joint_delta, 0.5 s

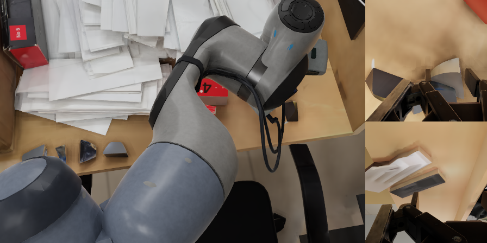R joints -2 -64 -8 -159 -5 127 -6, 353 -506 403, 51 -1 -86, -1 100 -2, 87. L joints 84 -64 -132 -77 -45 125 17, 352 -204 15, 11 0 -99, 86 51 9, 52. Camera 6 -11 861, 32 0 -95, -13 -99 -5

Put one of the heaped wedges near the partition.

R500500500500500500500501 L497504500493499502502448
